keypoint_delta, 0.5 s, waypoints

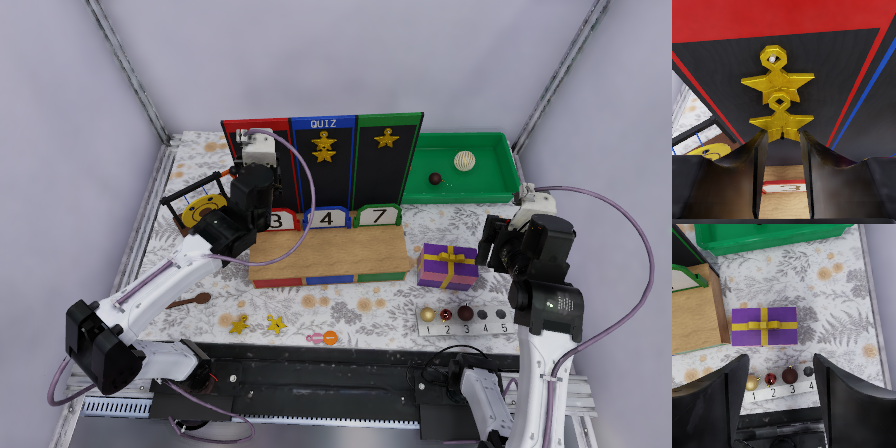R 325 695 362, 11 57 81, 99 0 -14, 58. L -153 673 542, -5 18 98, 100 6 4, 30. Camera 999, 0 86 51, 100 -1 0

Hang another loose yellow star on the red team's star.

R500500500496500501504500499 L499498498487499500511501501
